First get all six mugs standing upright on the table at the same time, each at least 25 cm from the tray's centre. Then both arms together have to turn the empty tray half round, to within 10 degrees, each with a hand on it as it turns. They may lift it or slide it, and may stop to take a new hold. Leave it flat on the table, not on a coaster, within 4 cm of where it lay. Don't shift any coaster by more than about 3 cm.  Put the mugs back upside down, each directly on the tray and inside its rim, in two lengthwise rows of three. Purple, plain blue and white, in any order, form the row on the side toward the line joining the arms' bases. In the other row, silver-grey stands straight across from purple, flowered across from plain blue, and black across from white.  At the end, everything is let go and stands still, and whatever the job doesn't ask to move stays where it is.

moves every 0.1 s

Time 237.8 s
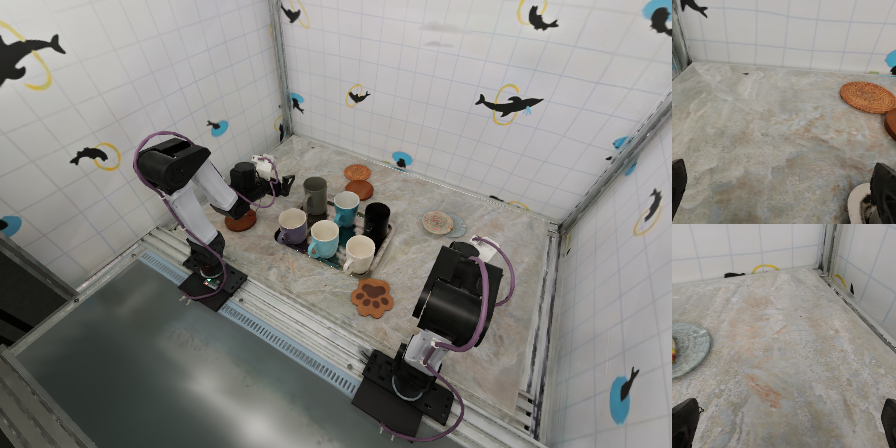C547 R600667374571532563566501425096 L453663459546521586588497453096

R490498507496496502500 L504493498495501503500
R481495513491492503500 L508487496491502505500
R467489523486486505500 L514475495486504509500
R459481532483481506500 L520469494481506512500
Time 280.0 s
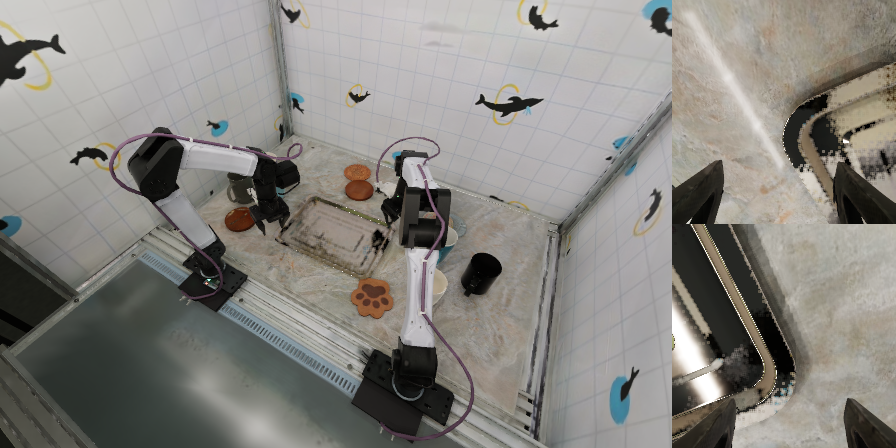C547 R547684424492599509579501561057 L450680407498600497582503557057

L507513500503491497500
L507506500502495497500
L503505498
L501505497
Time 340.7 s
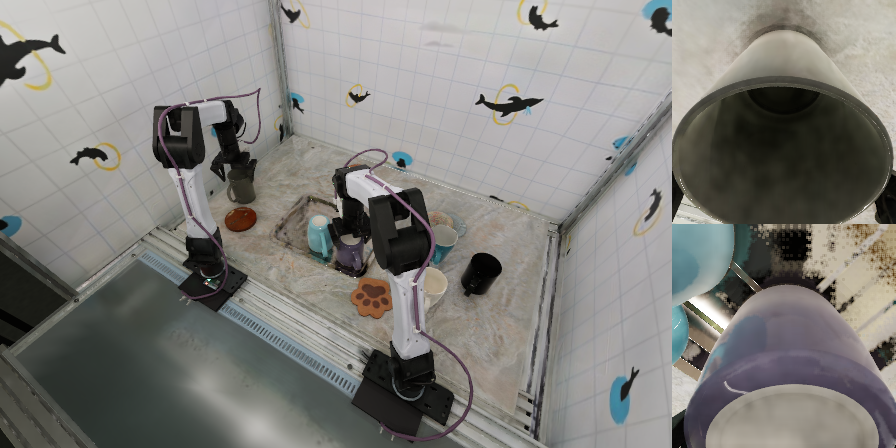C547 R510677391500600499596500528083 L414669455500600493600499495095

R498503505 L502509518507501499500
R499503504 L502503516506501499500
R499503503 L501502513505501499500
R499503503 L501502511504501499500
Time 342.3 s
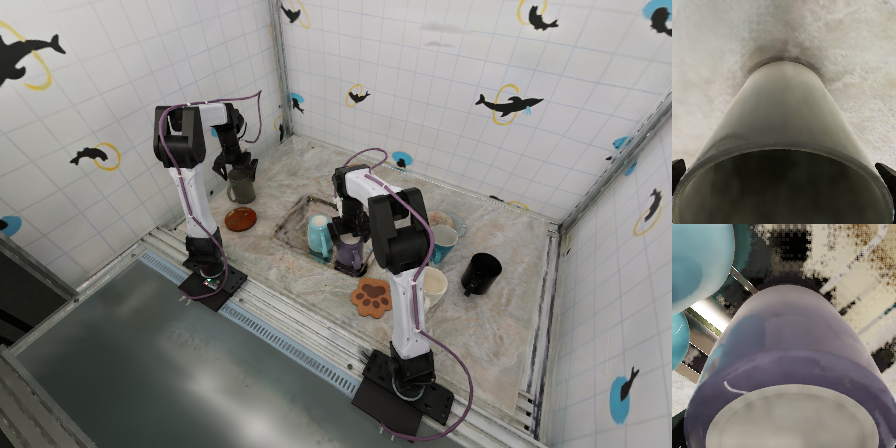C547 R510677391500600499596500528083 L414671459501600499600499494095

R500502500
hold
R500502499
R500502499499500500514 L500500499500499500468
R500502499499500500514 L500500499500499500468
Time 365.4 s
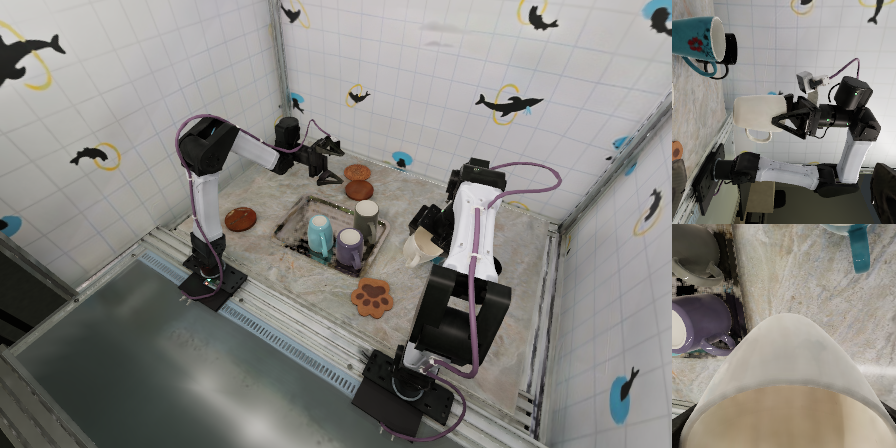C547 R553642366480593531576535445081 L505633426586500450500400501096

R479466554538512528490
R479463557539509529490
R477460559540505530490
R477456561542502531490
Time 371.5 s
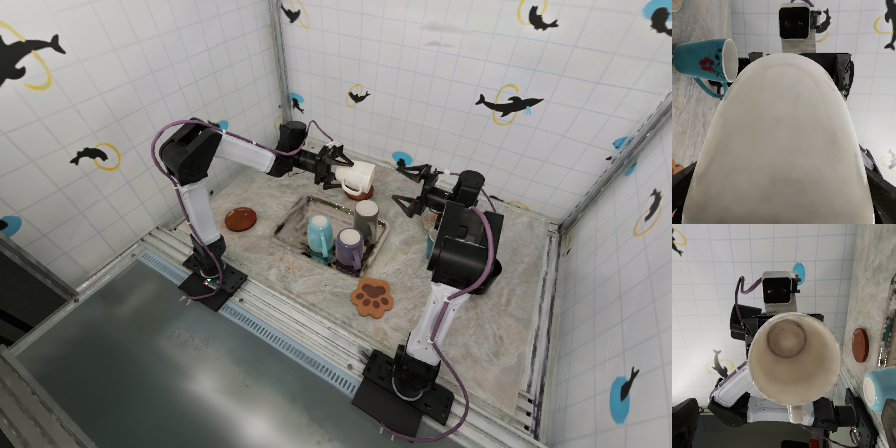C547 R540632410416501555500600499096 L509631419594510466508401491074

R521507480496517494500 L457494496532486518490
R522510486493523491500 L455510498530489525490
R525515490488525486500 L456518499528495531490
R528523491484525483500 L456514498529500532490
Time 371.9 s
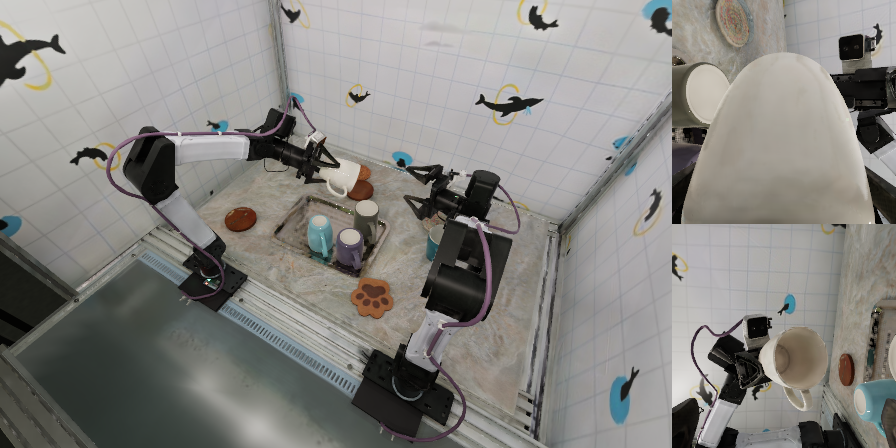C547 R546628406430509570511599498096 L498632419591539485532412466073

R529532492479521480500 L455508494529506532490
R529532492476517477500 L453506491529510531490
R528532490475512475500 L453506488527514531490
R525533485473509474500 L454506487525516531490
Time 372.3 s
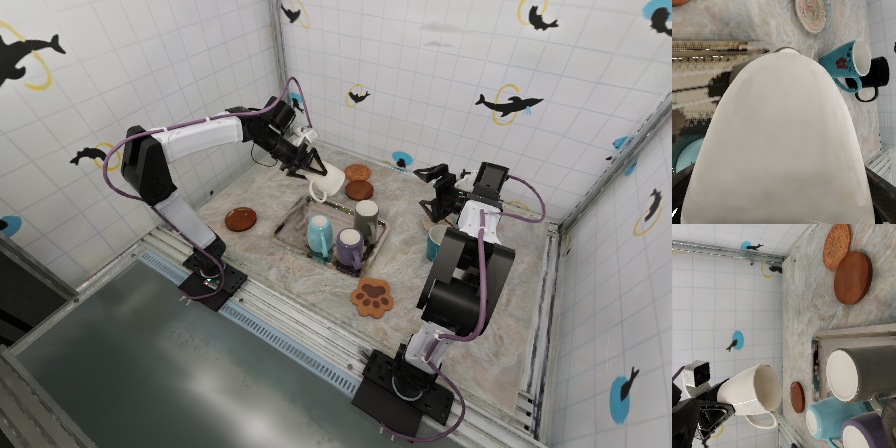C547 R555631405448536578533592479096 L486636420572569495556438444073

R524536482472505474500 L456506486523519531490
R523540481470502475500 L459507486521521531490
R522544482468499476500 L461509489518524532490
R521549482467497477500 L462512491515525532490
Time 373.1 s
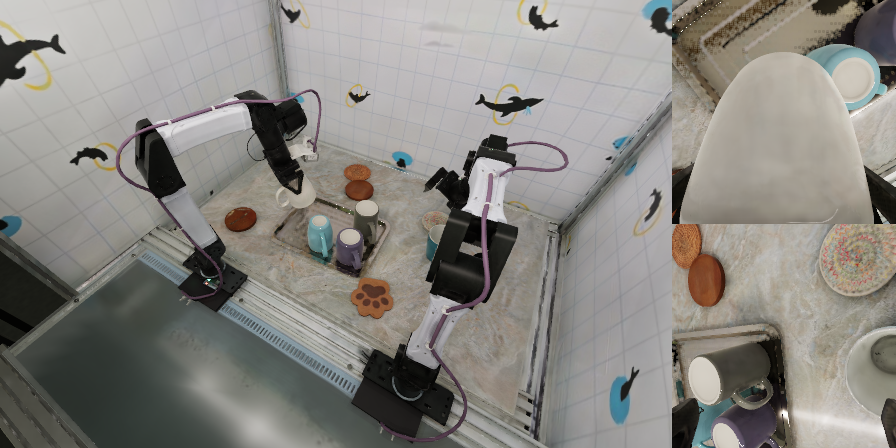C547 R569642400480585548573546449096 L468643417522597505543495410073

R516543479467486482500 L473538493504519521490
R515541479466484483500 L478549492501513516490
R514539479467483485500 L485555494499508510490
R512536478467482487500 L494551498500505504490
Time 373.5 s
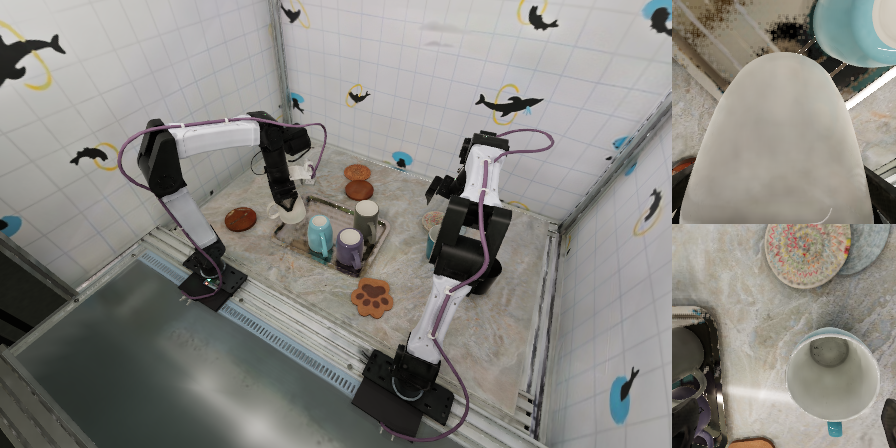C547 R575649399493597525587518454096 L462658415506600503532501405073

R509532478470484490500 L500544500501504500490
R507528478474487493500 L502539500502503499490
R502524480479492496500 L502524500501503499490
R499520483484495499500 L501512500
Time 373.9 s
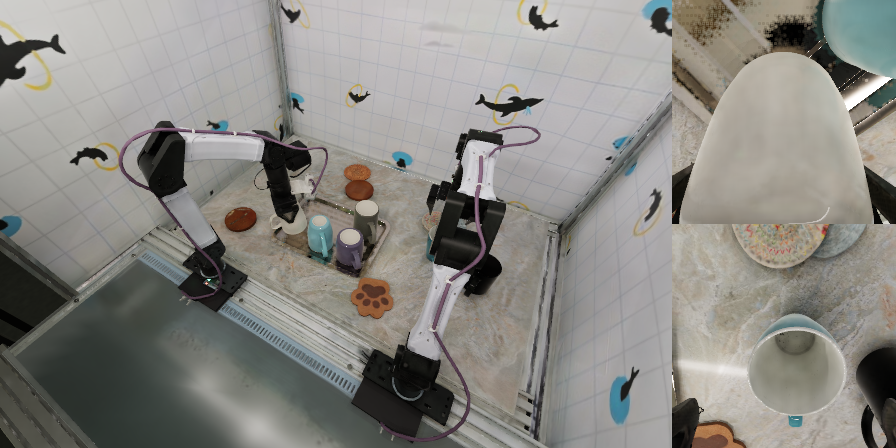C547 R578653396500600509593503462096 L462669416508600505531502405073

R497517487488497500500 L500504499
R497517490490499501500 L497504496
R496517492491499502500 L495504494498502503490
R496517492491500502500 L494504493498502504490
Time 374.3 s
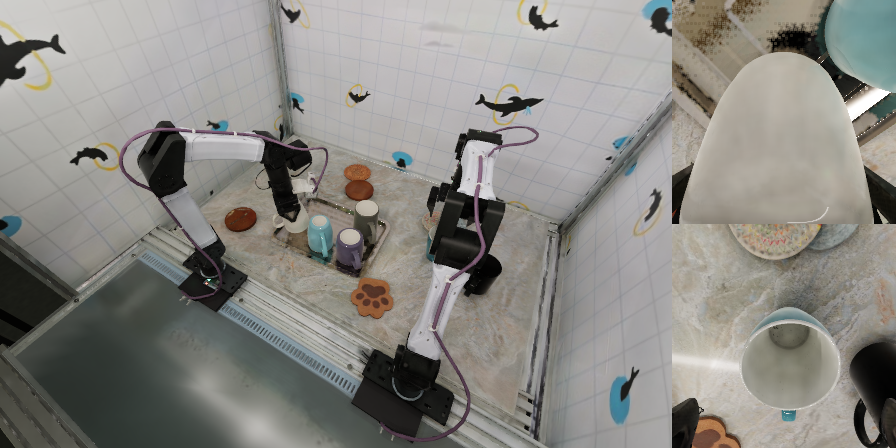C547 R578654395501600505593501464096 L464669417510599506530503405073

R496515493492500502500 L494504493498501504490
R497511495494500502500 L494504494498501503490
R499505496497501501500 L495503496498501503490
R500501498 L495502497
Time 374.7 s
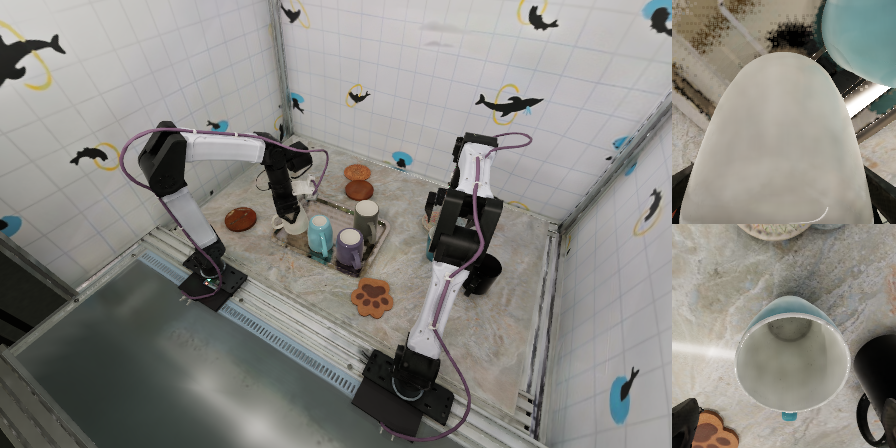C547 R577657394499600499593500465096 L463670416508600505529503404073

L497500498
L497499498
L498499499
hold
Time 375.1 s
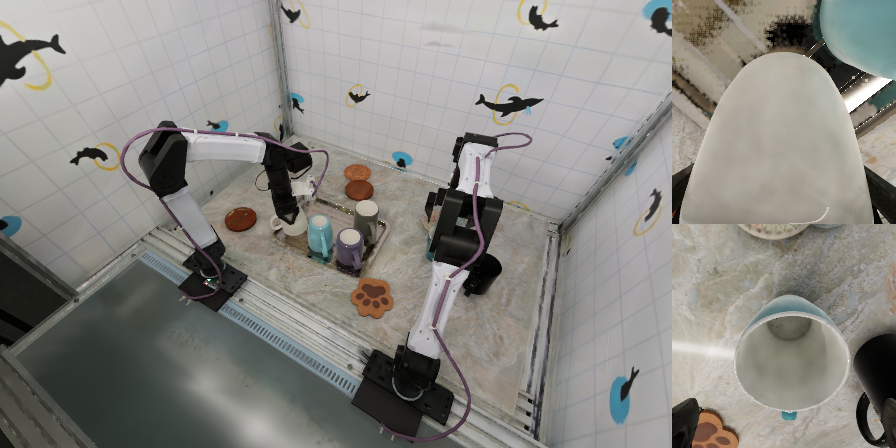C547 R577657394499600499593500465096 L462670415507600504529502404073

hold
hold
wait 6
R500511499 L504506502499500502490
R501522498 L506514503497500504490
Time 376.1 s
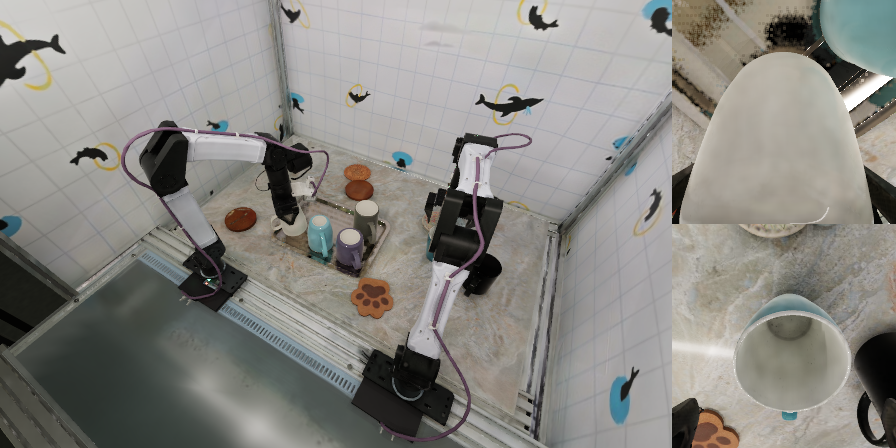C547 R577659393499600497593500464096 L462671415505600503529501404073

R501533499 L507516504496499505490
R504533504504500498500 L509512505497499503490
R505528510507499497500 L511504506
R506525512508499497500 L511501506500499499490
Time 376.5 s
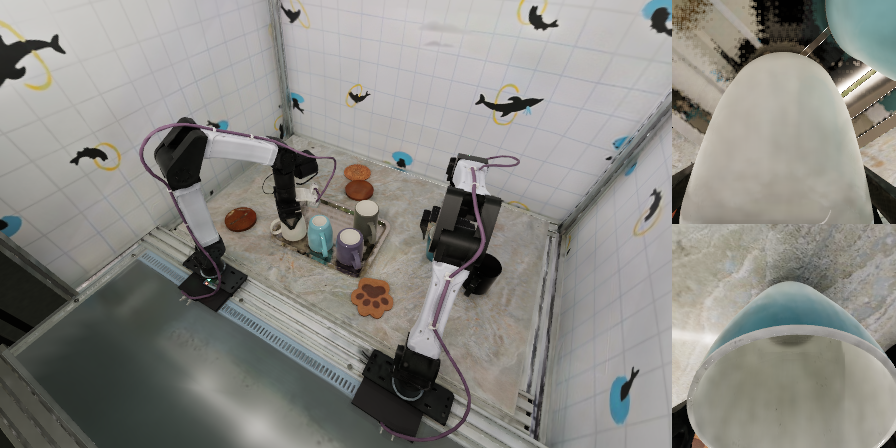C547 R576671389496600491593500464096 L462676415499600498529499404073

R506512513509499496500 L509500505
R506503513508500497500 L508499504
R505496511507500497500 L507498503
R505494509506500497500 L507498503
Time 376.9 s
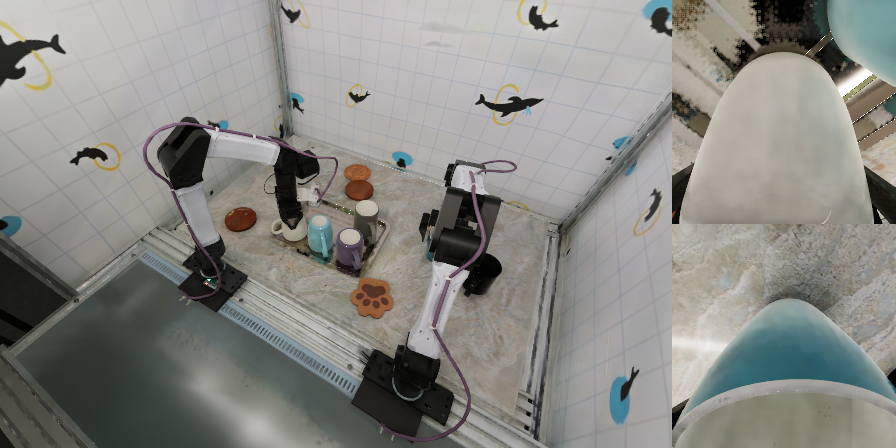C547 R576676391498600494593500464096 L463677416498600498529498404073

R504494507506500498500 L507498503
R504494507505500498500 L507498503
R503494505505500498500 L506498502
R501494503503499499500 L505499501
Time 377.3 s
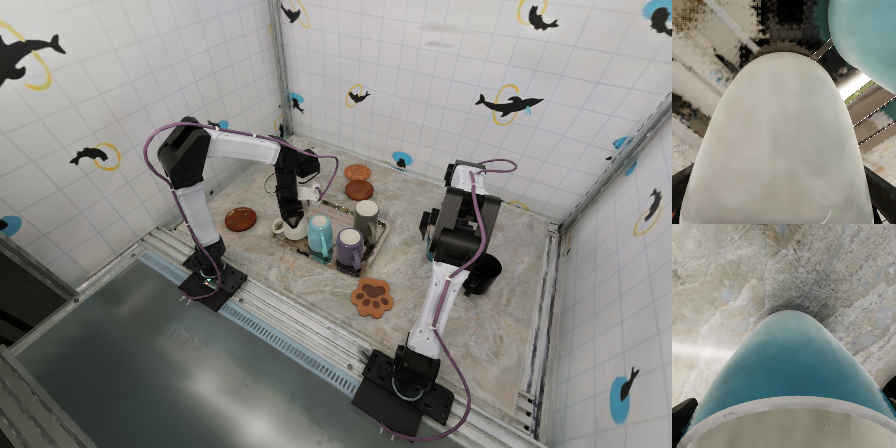C547 R577676393499600497593500464096 L464676416499600498529499404073

R501494501 L503500501
R500496501 L502500501
R500498500
hold
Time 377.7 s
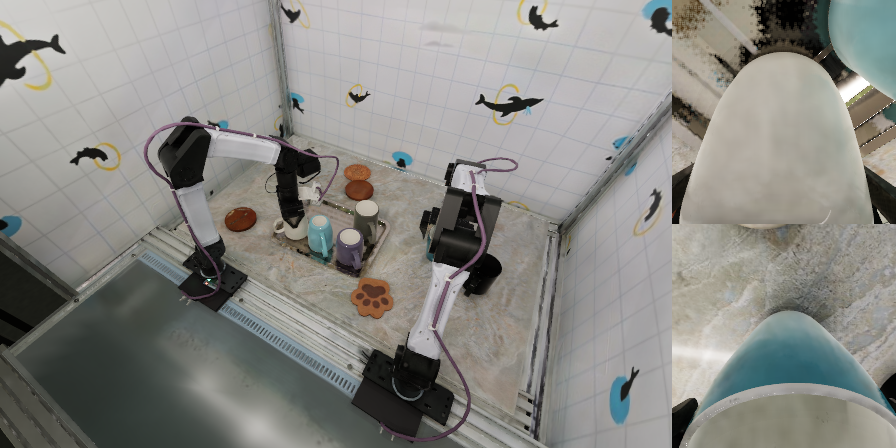C547 R577675393499600498593500464096 L464676417499600499529499404073

hold
hold
hold
hold
R500500500500500500470 L500500500500500500522
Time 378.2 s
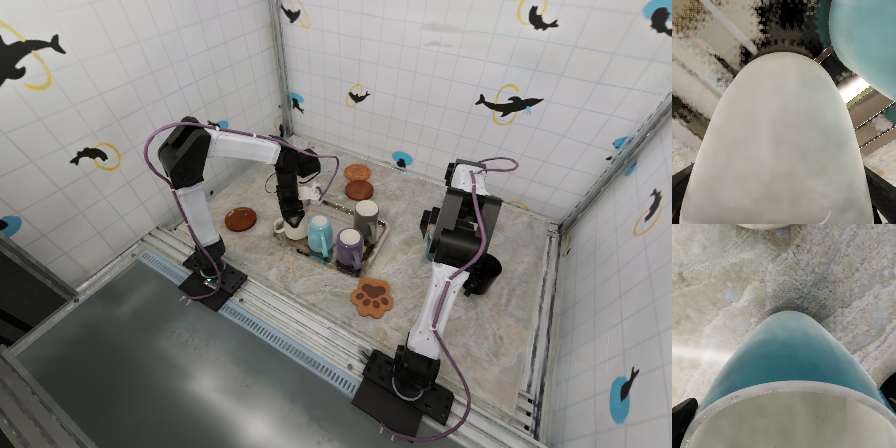C547 R577674393499600498593500464089 L464676417500600499529499404076

R500500500500500500470 L500500500500500500522
R500500500500500500485 L500500500500500500516
R499500500500500500488 L498502498
R499500500500500500487 L497502498
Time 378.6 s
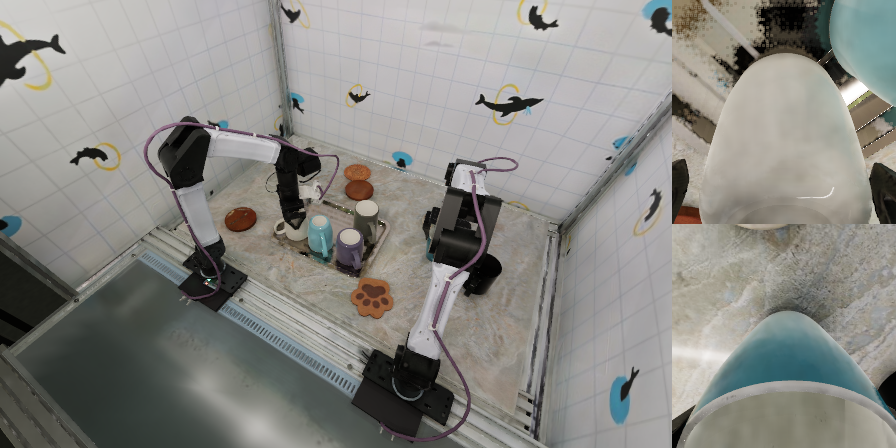C547 R577674393500600498593500464080 L465676417500600500529499404094

R499500500500500500487 L497502498
L497502498
L497502498
R500488500 L497488498
R500476500 L497473498
R499460501502501501490 L498456498
R498447501503502501490 L498443498
R490448502510507505490 L497443496499495496500
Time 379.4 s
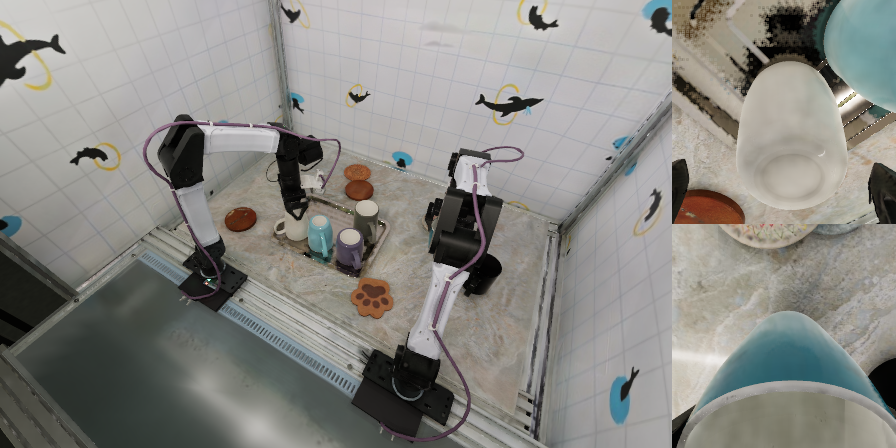C547 R578666395501600502593500464080 L468665419503600501530500405094

R481453501515513509490 L496447493497490492500
R474457502520517514490 L499462492493482485500
R473461506523519517490 L506473494491477479500
R474464515525520519490 L512481497489474474500
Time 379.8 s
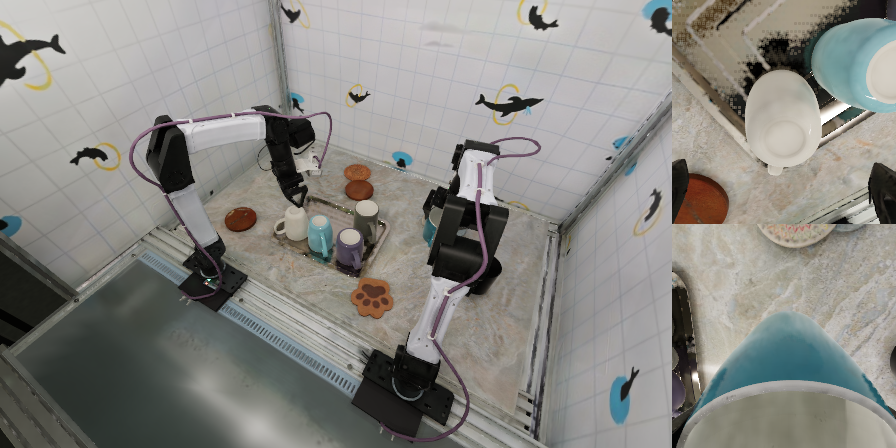C547 R571653393492598518587516454080 L468654419516599500544493411094

R476465523528519520490 L518485498488474471500
R474463528530517523490 L523487500486475468500
R473460530531514525490 L528485503486476466500
R472458532532511527490 L531482504485478464500
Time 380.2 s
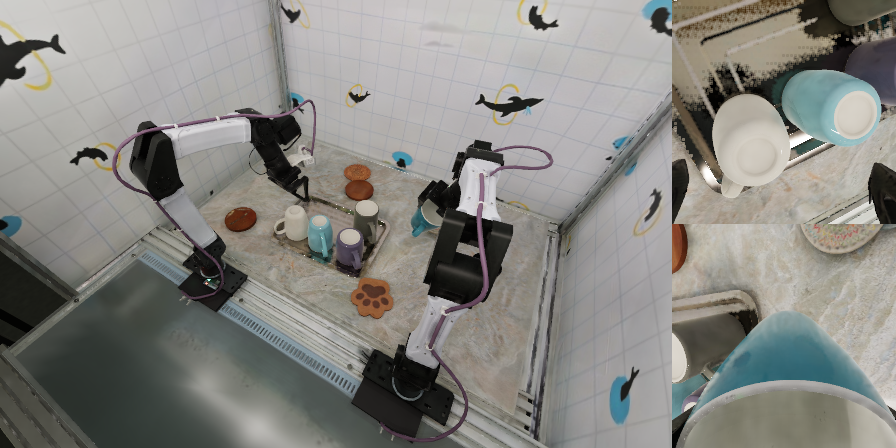C547 R563646395479589540573542446080 L472652419541591496562470427094

R471457534532508529490 L533479505484480462500
R469459535532505530490 L535476506482483461500
R468459535532502531490 L536473507481485461500
R467460535532498532490 L537470507480488460500
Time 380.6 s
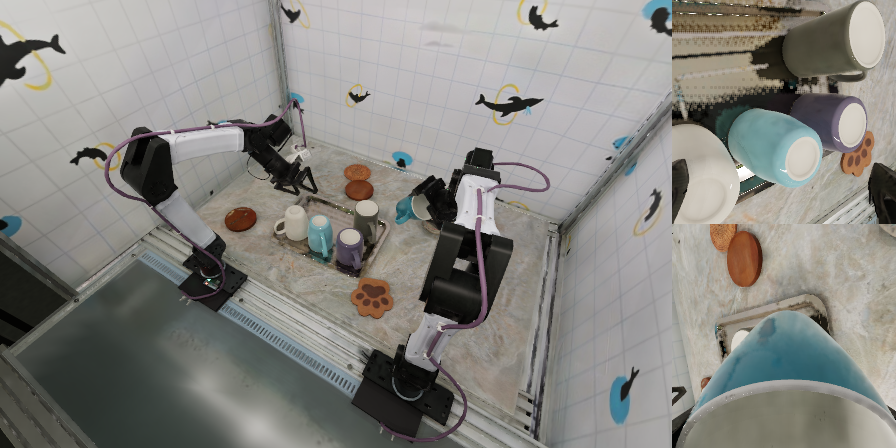C547 R554642399462571559554569451080 L479651420567574492561439450094

R466458535533495532490 L537468507480491460500
R464458535533491532490 L536464507479496459500
R463457533533487531490 L536460508478500459500
R459457531532482530490 L537460509477506461500
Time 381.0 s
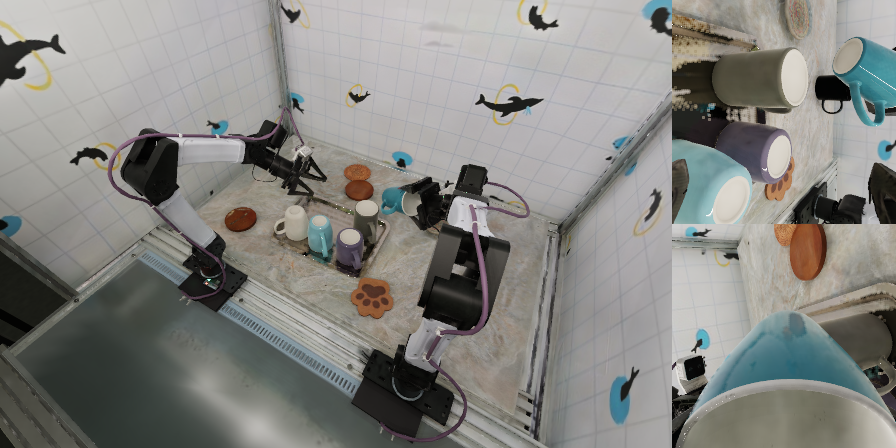C547 R546641405445545570529589465080 L489646422588545486540413473094

R456459528532478529490 L537463509476511463500
R456467525528474527490 L535462507477518468500
R458478521523471524490 L533459505479523471500
R463481515519471518490 L527459502486525477500
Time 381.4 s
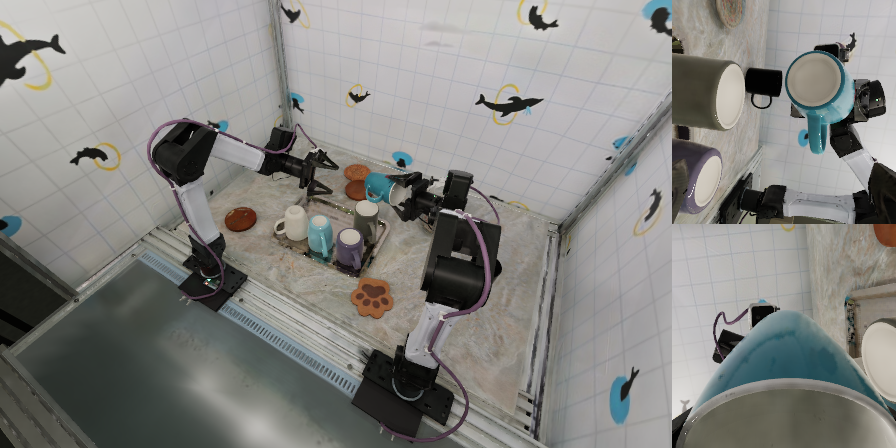C547 R535639413427516566507598483080 L500644427594515469516401501094

R467481509517472513490 L522456501493525481500
R476479502515479507490 L512459495501520485500
R485476499515485502490 L503469491504514490500
R492475500514490499490 L497480490505509493500
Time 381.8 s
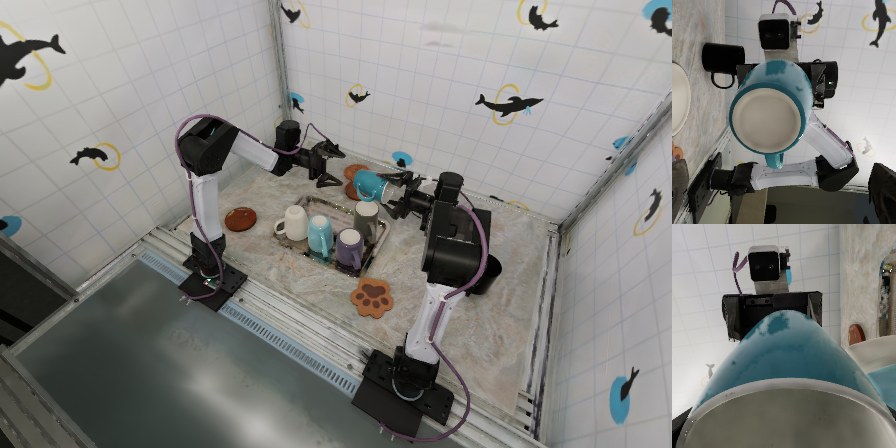C547 R529638414416504554498599488080 L505636428589501455505400506094

R494480501512493498490 L498487494505506495500
R496485503510495498490 L499489496505505495500
R497487504509496498490 L500492497505504496500
R497489504508496498490 L500494498504503497500
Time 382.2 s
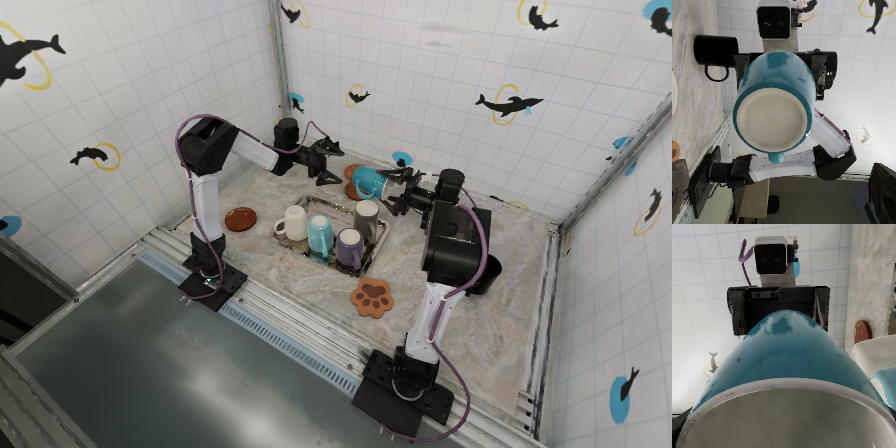C547 R529635414414502551498600493080 L504633427587500452502400504094

R498494503506498499490 L500498499503501498500
R498498501504499499490
hold
hold
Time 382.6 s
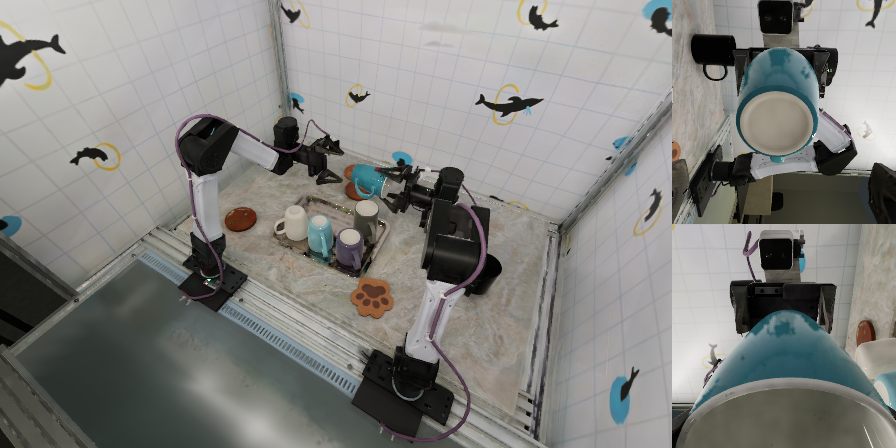C547 R528633414413500549499600498080 L504633427587500451501400502094

L501502500
R501502501
R501502501
R501502501
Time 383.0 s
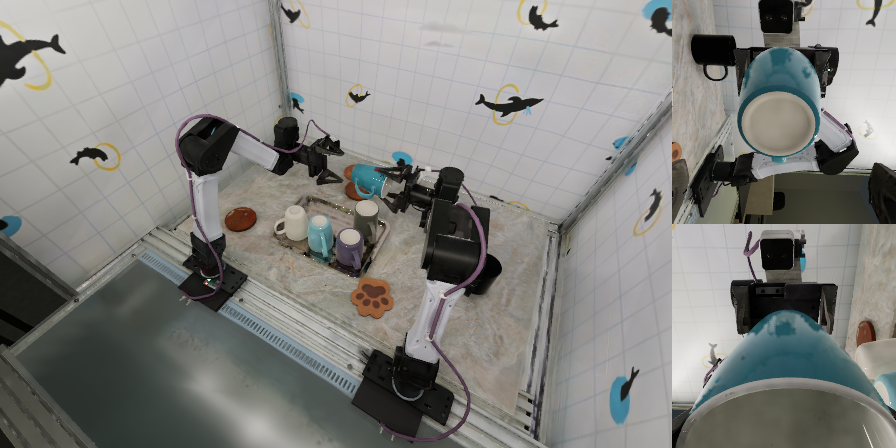C547 R528633414413500549499600498080 L505633427587500450500400501094

R501502501
R501502501
R501502501 L500502501
hold
L509501497
L517502492
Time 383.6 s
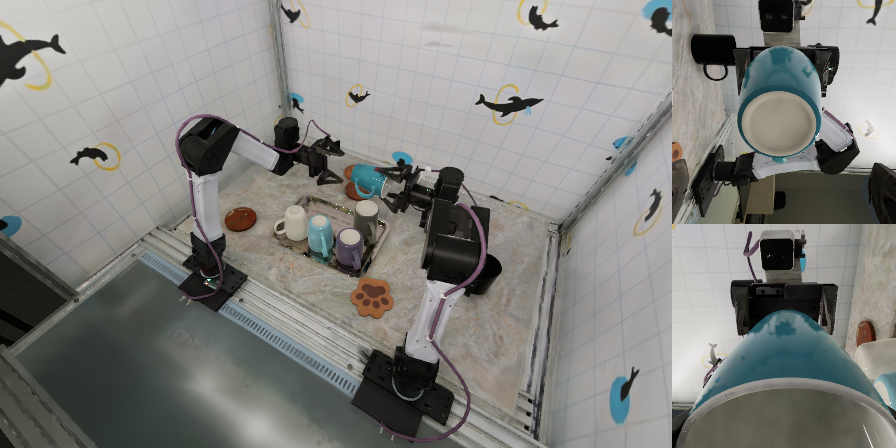C547 R528633414413500549499600498080 L505633426586500450500400501094

L525501488
L530499489
L531496492500497500500
L531496493500496500500
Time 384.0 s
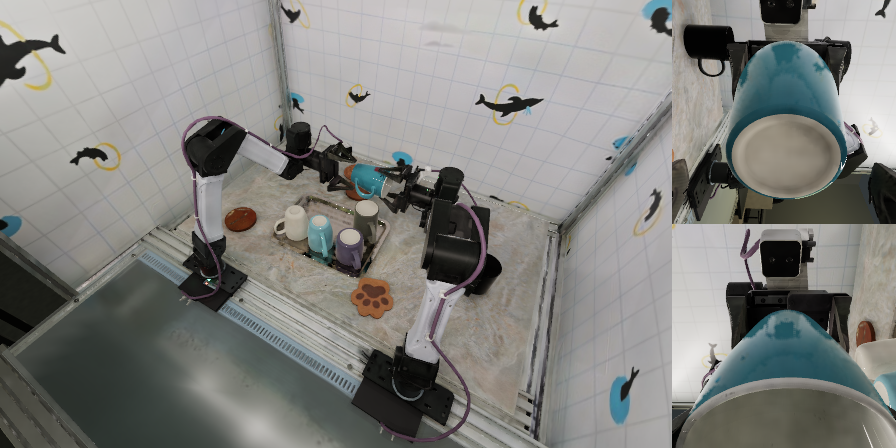C547 R528633414413500549500600499080 L514634419585500447501400501094

L529497494500496500500
L528498494500496500500
L519498499500496500500
L511497504500496500500
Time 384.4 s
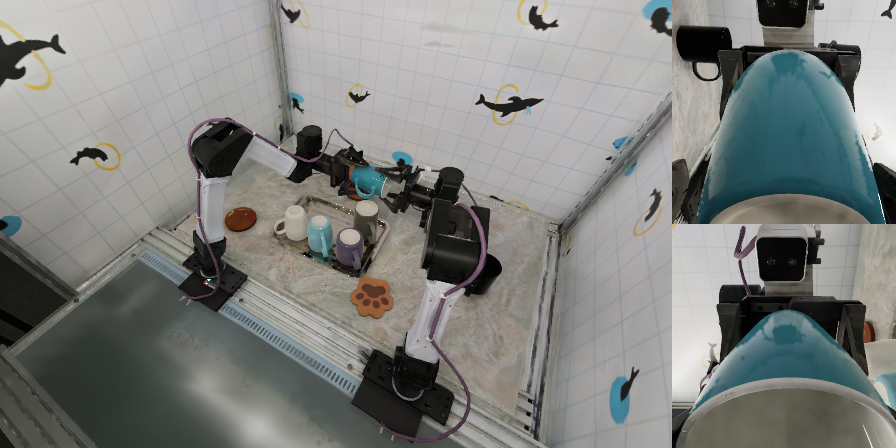C547 R528633414413500549500600499080 L521634415585500447502400502094

L505496507500496500460
L503495508500496499460
L503496507500497500479
L502497506500497500484
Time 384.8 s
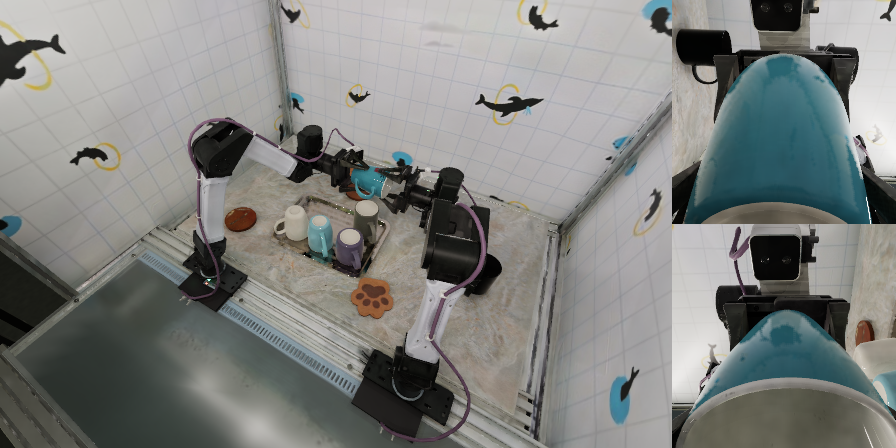C547 R528634414413501549499600498080 L522634416585500448501400501071

L502497506500497500484
L502497506500497500484
R500499500500500500517 L502497505
R500499500500500500517 L503497504
R500499500500500500513 L502497503
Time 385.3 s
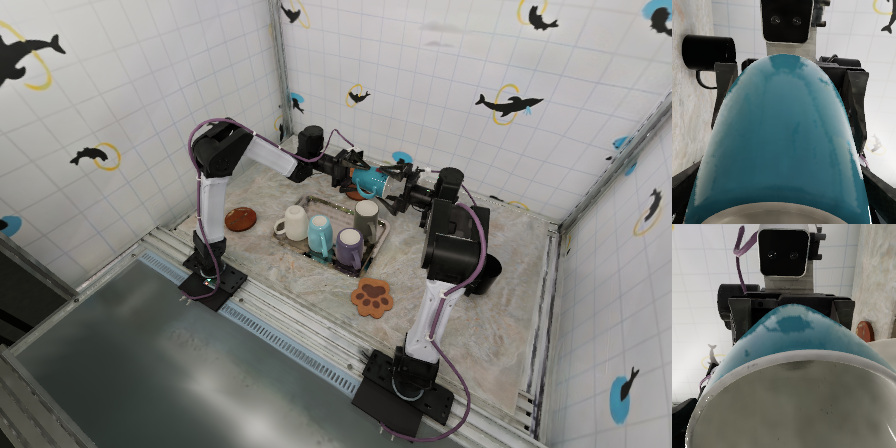C547 R528634414413501550499600498095 L522635417587501451504400504071

L500493499502501497490
L498491497503502496490
L498492496503503496490
R511499493 L487492503504501497490
R522499486 L476492510505499497490
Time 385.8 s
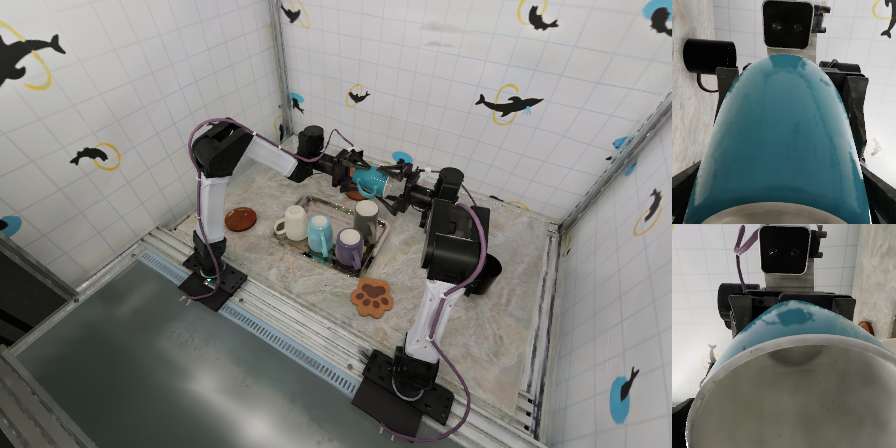C547 R529634414413501550499600498096 L522635419588502452504400503071

R531499480 L472491512511491501490
R539500474500502500500 L470489508517484505490
R538503469499510498500 L473489500524483512490
R536503466499518496500 L476493499529484517490
